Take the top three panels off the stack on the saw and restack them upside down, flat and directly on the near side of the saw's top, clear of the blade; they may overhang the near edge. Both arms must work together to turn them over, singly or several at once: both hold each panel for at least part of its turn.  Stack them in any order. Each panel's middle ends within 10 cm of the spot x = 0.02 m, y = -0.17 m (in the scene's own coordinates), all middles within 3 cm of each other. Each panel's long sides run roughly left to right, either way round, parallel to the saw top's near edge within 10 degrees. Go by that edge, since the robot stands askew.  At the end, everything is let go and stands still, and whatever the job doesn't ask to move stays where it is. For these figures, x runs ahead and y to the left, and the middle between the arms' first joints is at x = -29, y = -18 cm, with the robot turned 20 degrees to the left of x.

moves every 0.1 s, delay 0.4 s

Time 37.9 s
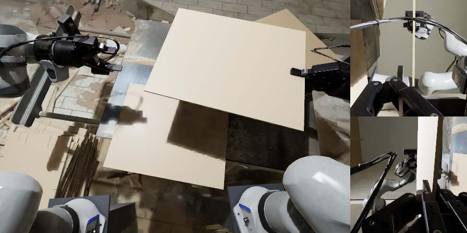C567 R582605332403501525501600499006e604511259 L464606341599501488501400500070e375528261

R483492496501495501493
R490493497500497502493
R493493497
R494493497
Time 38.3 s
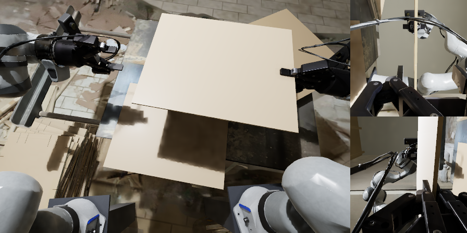C567 R576604331402501518501600500006e601510260 L464606341599501488501400499070e375528261

R493493498500498502493
R493493498
R491494498500497502493
R492494498500497502493
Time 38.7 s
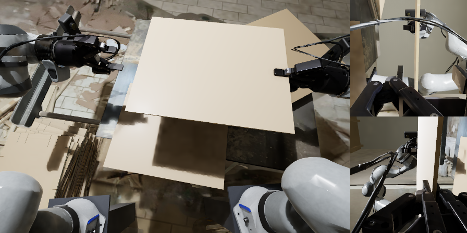C567 R573604330401501515501600500006e600509260 L464606341599501488501400500070e375528261

R495494498
R498494499
R500494499
R500494499
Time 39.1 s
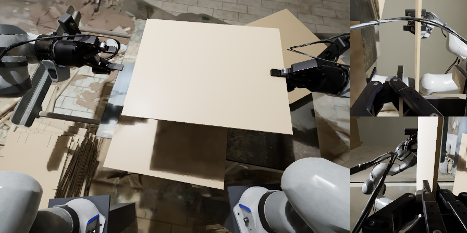C567 R569604329401501512501600500006e599509260 L464606341599501488500400499070e375528261

R500494499
R500494499
R500495499
R500497500
hold
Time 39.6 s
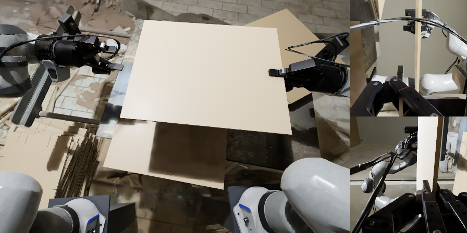C567 R569604329401501512501600500006e599509260 L464606341599501488500400499070e375528261

hold
hold
L512498499
L524497497
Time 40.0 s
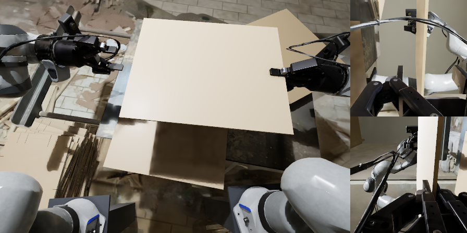C567 R569603329401500511500600500006e599509260 L464606341599501488501400499070e375528261

L535497496499499500480
L536498497500499500480
L523498498500499500483
L515499499500500500460
L512498499500500500460e499502501
L510497499500500500460e499501500
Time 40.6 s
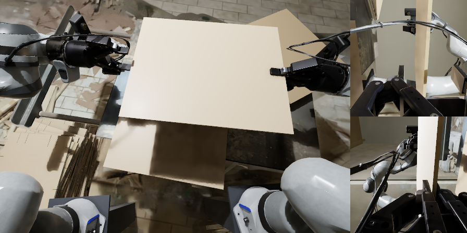C567 R569602329401499511499600500006e599509260 L476605340599500488500400500057e377527262

L505496501500499500463
L498495500500499500472
L499494499500500500482
R501503500505501498493 L501495499505500499492
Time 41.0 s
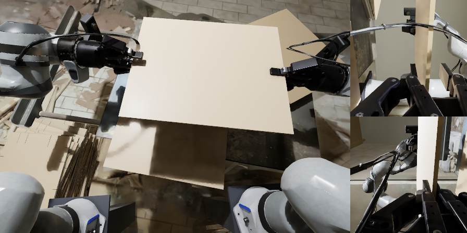C567 R569602329401499511499600500006e599509260 L482604339599501488501400500027e378527263

R501503500510501497493 L501497499510500498494
R500503500520500496493 L500498499520500496494
R500503500529500496493 L500498500529500495494
R500503500539500495493 L500498499538500495494
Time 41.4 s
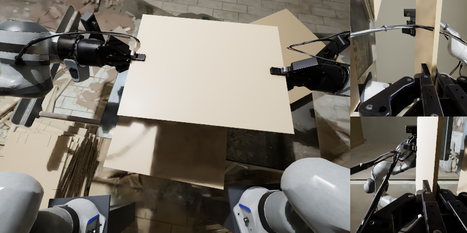C567 R569602329401499512499600503006e599509260 L482603340599501488501400497006e378527262

R501503500546500494493 L500498499545500494494
R501503500549500494493 L500499498549500494494e474523494
R501503500551500493493 L500500498552501493494e470529494
R501503500550500494493 L500500498553500493494
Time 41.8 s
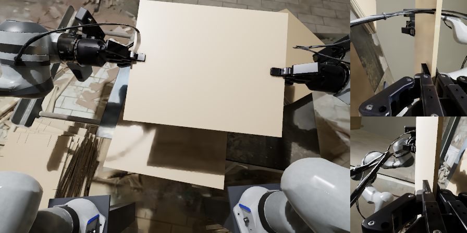C567 R569602329401499512505589545006e598509260 L481603340599501489495411455006e374530261

R501502499530500496493 L500500498529500496494
R501502499531500496493 L501500498529500497494
R501502499548500494493 L501499499546501495494
R500503499551500493493 L500500499552500493494
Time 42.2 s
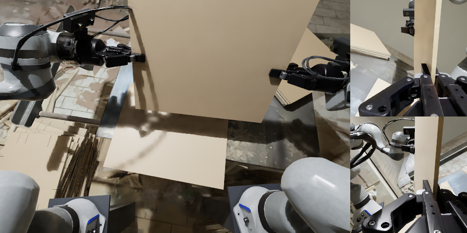C567 R569602329401499512511533594006e598509260 L481602340599500489489470405006e365538259

R500503498531499495493 L500501498528500495494e483527496
R500503499532500495493 L500499498529500496494e485525495
R501502499548500493493 L501498499546501495493
R501503499551500493493 L501499499550500493493
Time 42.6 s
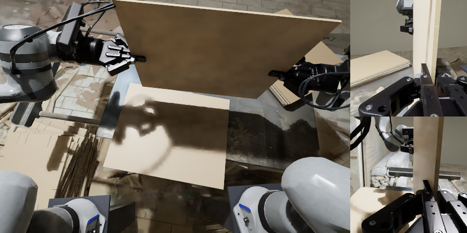C567 R569602329401499512512473595006e598509259 L482603340599501489489530405006e359546258

R501504499550500493493 L500502497548500493494
R500504499543500494493 L500500497541500494494
R501504499537500495493 L500500497536501496494
R501504499529500496493 L501500498528501497494
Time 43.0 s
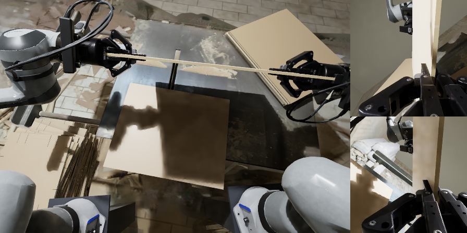C567 R569601329401499512508422562006e598509259 L482602340599501489493579439006e353558256

R501504500522500496493 L501500498521501497494
R501503500512500498540 L501500498511501498494
R501503500503500499540 L501500497
R501503500500500499540 L501500497
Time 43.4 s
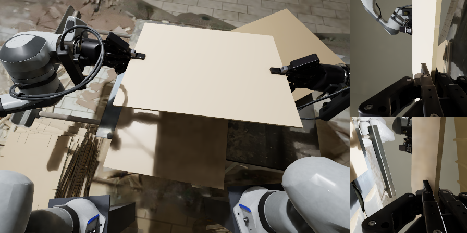C567 R569602329401499511502400506006e598509259 L482602340599500489499600494006e349570254

R501503500500500499540 L501499498
R501503500500500499540 L501500498
R501503500500500499540 L501500498
R500503500500500499535 L501499498
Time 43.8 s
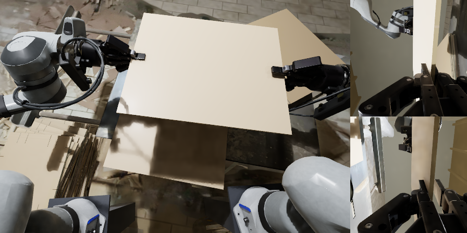C567 R569602329401499512501400500026e598509259 L482603340599500489500600500006e348573254

R500503500500500499526 L501498498
R500502500500499499517 L501497498
R500502500500500499508 L501497498
R500502499 L501497498
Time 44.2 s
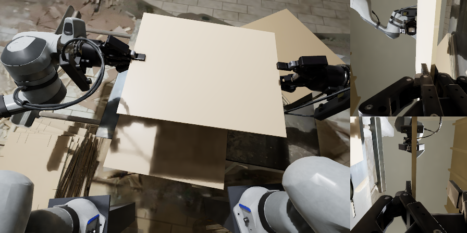C567 R569602329401499512501400500062e598509259 L481603340599501489499600501006e348573254

R500502499 L501497498
R500502499
R499502500
R499502500
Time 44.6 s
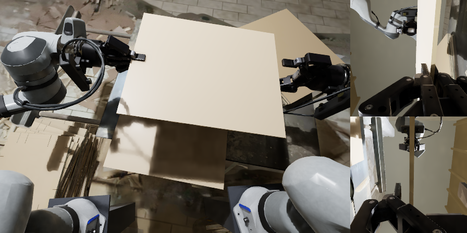C567 R569602329401500512500400500080e598509259 L482603340599500488500600500006e348572254

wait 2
R506502499
R512502498
R526504498499501500500 L498502498
R534505499499502500500 L496504496
R527504499 L496504496
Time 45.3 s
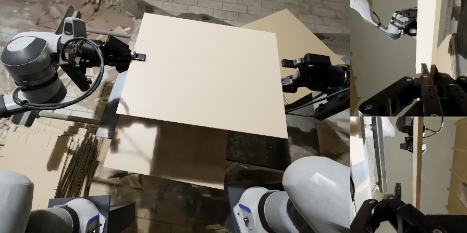C567 R570602329401500512500400500080e599509259 L482602339599500488500600500006e348572254

R525503499499501499500 L492508491500500502493
R528506501498503497500 L489513487500501503493
R530506501498504497500 L488513487500501503493
R529506501498504498500 L486515485501501502493
